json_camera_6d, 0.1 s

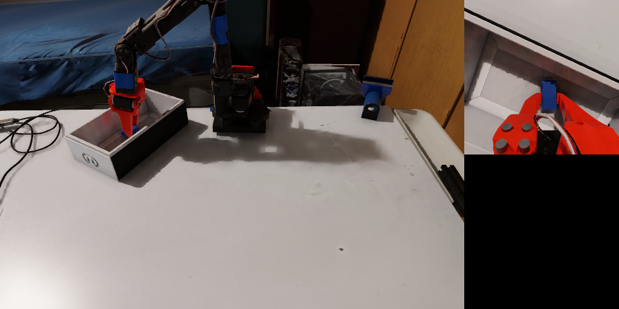R -189 -45 581, -15 76 63, 12 -62 78, 15. Camera 362, -3 -76 -65
{"arm": {"position": [-0.189, -0.045, 0.581], "rotation": [-0.982, -0.188, -0.002, 0.116, -0.616, 0.779], "gripper": 0.015}}

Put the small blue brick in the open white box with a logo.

{"arm": {"position": [-0.189, -0.045, 0.582], "rotation": [-0.981, -0.192, -0.001, 0.119, -0.615, 0.779], "gripper": 0.028}}
